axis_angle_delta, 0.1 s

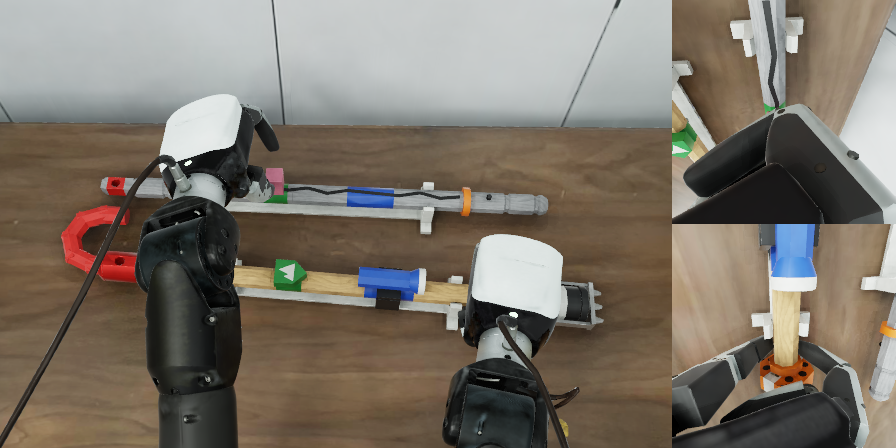R 480 -141 29, 15 -2 -99, 99 -8 15, 21, tips -1 136 179, -6 175 176, -16 123 109, -30 128 112, -51 130 118. L 608 84 89, 10 -51 -85, 99 -4 14, 40, tips 49 131 169, 45 190 164, 39 129 100, 54 130 101, 76 130 103. Camera 150 8 844, 46 0 -89, 1 -100 0

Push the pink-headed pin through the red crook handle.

right position: 0.0 0.0 0.0; rotation: -0.61 0.46 0.65 0.1; gripper: 0.0; thumb: 0.0 -0.1 0.0; index: 0.0 0.0 0.0; middle: 0.0 0.0 0.0
left position: -0.1 -0.2 -1.3; rotation: -0.37 0.91 -0.19 0.8; gripper: 3.8; index: 0.0 0.0 0.0
